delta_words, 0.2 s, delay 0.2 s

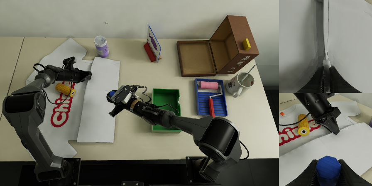R -98 731 300, -74 43 53, 60 4 80, 28. L -250 843 445, 49 80 35, 86 -51 -5, 9. Camera 874, 3 92 39, 100 -3 0

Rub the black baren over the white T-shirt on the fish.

R right 52 up 7 away 31 tipnear 1 cw 7 tipright 1 close 16 L right 4 up 16 near 1 tipaway 0 close 9
